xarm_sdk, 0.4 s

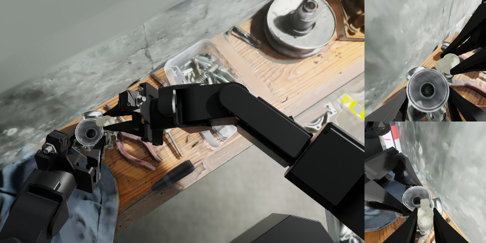R 587 40 88, 47 82 -34, 87 -50 -1, 21. L 590 91 64, 53 -69 -49, -78 -62 2, 51. Camera 391 10 691, 20 -13 -97, -55 -84 0
right.set_servo_cartesian([587.4, 39.7, 87.8, -179.0, -70.4, 59.1])
right.set_gripper_position(182)
left.set_servo_cartesian([590.0, 90.8, 64.0, 177.7, -60.4, -49.7])
left.set_gripper_position(437)

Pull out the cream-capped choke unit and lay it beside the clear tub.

right.set_servo_cartesian([597.1, -32.8, 88.3, -179.6, -68.3, 55.4])
right.set_gripper_position(0)
left.set_servo_cartesian([583.6, 105.5, 36.3, 175.9, -56.5, -45.7])
left.set_gripper_position(88)
